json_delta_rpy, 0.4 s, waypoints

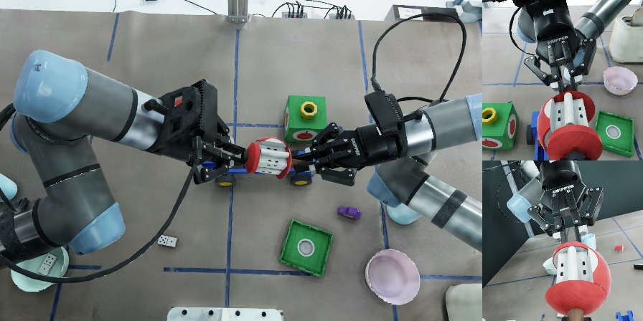R 395 -135 255, -19 93 -31, 96 10 -27, 16. L 394 -17 291, 3 -69 -72, -100 -3 -1, 17. Camera 195 -22 807, 35 0 -94, 2 -100 1

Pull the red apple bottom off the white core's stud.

{"right": {"position": {"x": 0.2, "y": 0.1, "z": -0.1}, "rotation": {"roll": 0.0, "pitch": 0.0, "yaw": 0.1}, "grip": 0.00}, "left": {"position": {"x": -1.2, "y": 26.7, "z": 15.7}, "grip": 0.00}}
